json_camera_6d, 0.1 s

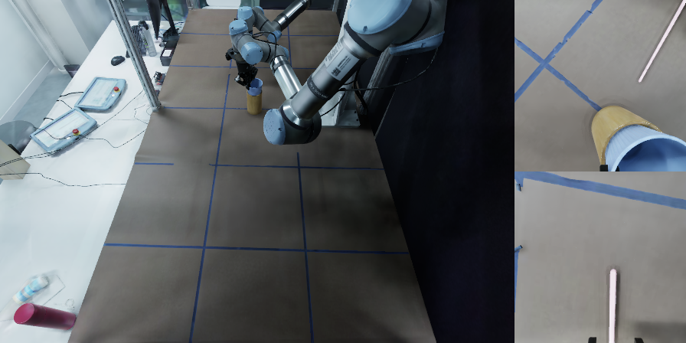R -54 -609 1590, 3 74 67, 99 -12 8, 36. L -46 -429 1340, 10 50 86, 78 -57 25, 5. Camera 1032, 0 -57 -82
{"right": {"position": [-0.054, -0.609, 1.590], "rotation": [-0.143, -0.664, 0.734, 0.989, -0.121, 0.084], "gripper": 0.036}, "left": {"position": [-0.046, -0.429, 1.340], "rotation": [-0.615, -0.649, 0.448, 0.783, -0.571, 0.246], "gripper": 0.005}}

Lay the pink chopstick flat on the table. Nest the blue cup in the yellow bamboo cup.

{"right": {"position": [-0.056, -0.612, 1.609], "rotation": [-0.143, -0.664, 0.734, 0.989, -0.121, 0.084], "gripper": 0.036}, "left": {"position": [-0.046, -0.429, 1.340], "rotation": [-0.615, -0.649, 0.448, 0.783, -0.572, 0.246], "gripper": 0.036}}
